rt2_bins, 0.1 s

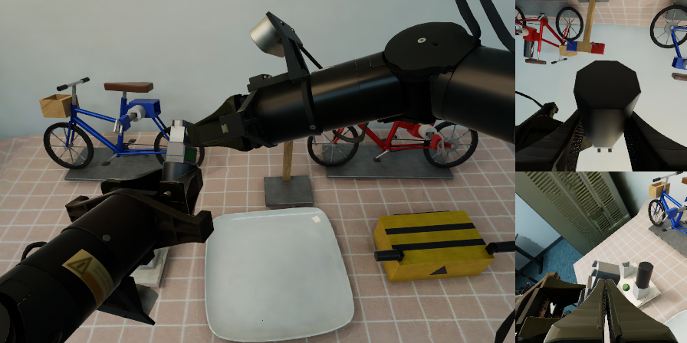R 295 81 314, 13 92 -37, 80 -32 -50, 0. L 257 109 278, 89 -33 -31, 29 94 -16, 36. Camera 15 16 541, 70 1 -72, 0 -100 -2

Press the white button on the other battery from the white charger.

0 126 121 130 128 128 128 255 128 129 128 128 128 129 255
